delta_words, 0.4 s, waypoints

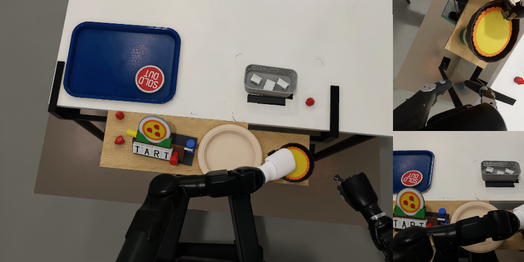R 442 1117 81, -14 94 31, -40 -34 85, 18, tips 0 102 181, 1 137 179, -8 100 123, -30 101 120, -51 110 120. L 267 1182 137, 11 99 3, 94 -12 31, 0, tips 11 116 181, 10 136 181, 14 106 127, 37 110 123, 59 116 121. Camera 1233, 0 98 22, 100 0 0

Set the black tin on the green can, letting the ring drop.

R close 2t500500500i500500500r500500500 L right 10 down 4 near 5 tipaway 1 cw 3 close 1t500500500i500501500r500500500
